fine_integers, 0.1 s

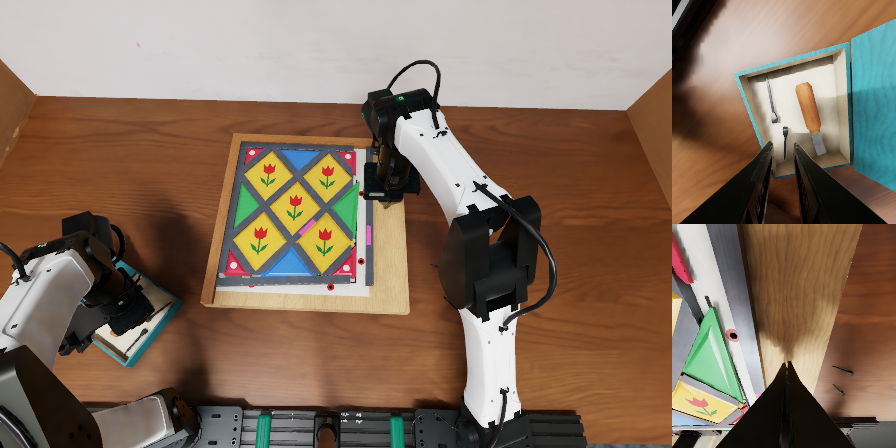R 410 -109 97, -7 -2 -100, -2 -100 3, 0. L 185 359 61, -10 10 -99, 71 71 0, 20. Camera 48 -1 751, 43 -1 -90, 1 -100 2
41035,-10911,9696,31148,-344,-1103,0,18465,35913,6127,-11534,-27814,-799,1984

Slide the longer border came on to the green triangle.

41203,-8990,9693,31351,-487,-523,55,18449,35909,6124,-11532,-27813,-798,2020
